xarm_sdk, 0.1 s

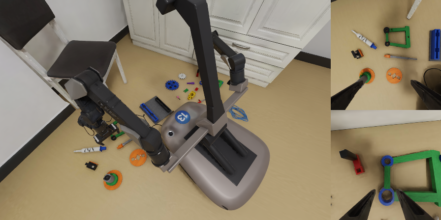R 262 -564 80, 0 -11 -99, -98 -19 2, 41. L 244 446 290, 0 -1 -100, -1 -100 1, 96. Camera -182 429 1061, 38 -38 -85, -71 -71 0
right.set_servo_cartesian([262.3, -563.8, 79.6, 178.7, -5.9, -79.1])
right.set_gripper_position(369)
left.set_servo_cartesian([244.3, 445.7, 290.4, 179.6, 0.0, -0.8])
left.set_gripper_position(850)

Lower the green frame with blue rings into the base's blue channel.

right.set_servo_cartesian([260.5, -562.3, 70.7, 178.3, -5.6, -79.6])
right.set_gripper_position(359)
left.set_servo_cartesian([244.4, 445.7, 290.4, 179.6, 0.0, -0.8])
